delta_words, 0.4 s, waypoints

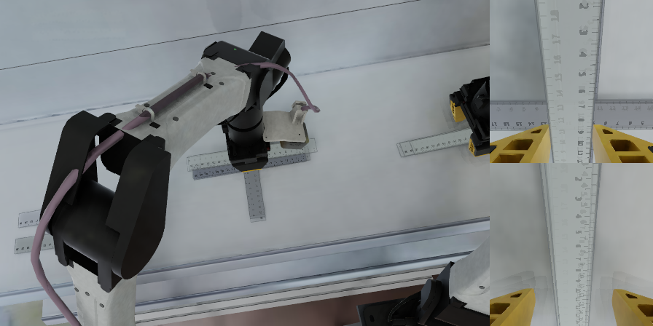R 341 687 339, -1 100 -2, 20 -1 -98, 53. L -46 678 306, -1 100 -1, 14 -1 -99, 27. Camera 717, -7 92 39, 100 8 0

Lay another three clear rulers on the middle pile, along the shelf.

R right 5 down 9 away 2 open 1 L left 2 down 7 near 3 tipnear 1 close 5
